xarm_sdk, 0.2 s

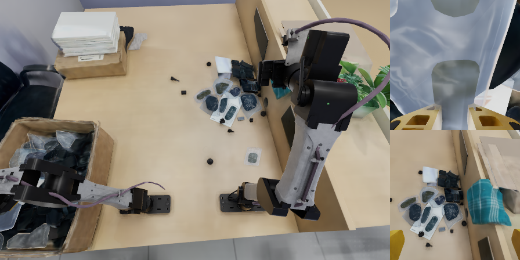R 280 -243 474, 83 -12 -54, -6 -99 14, 94. L -3 616 173, 0 8 -100, 48 88 6, 19. Camera -122 12 881, 47 -2 -88, -2 -100 1
right.set_servo_cartesian([280.1, -242.7, 474.1, 165.5, -56.0, 8.9])
right.set_gripper_position(847)
left.set_servo_cartesian([-3.5, 616.2, 172.6, 176.3, -2.2, 151.6])
left.set_gripper_position(173)

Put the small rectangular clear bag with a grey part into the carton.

right.set_servo_cartesian([280.2, -242.6, 474.1, 165.6, -56.1, 8.8])
right.set_gripper_position(849)
left.set_servo_cartesian([-2.4, 617.6, 140.6, 180.8, 0.1, 151.5])
left.set_gripper_position(0)
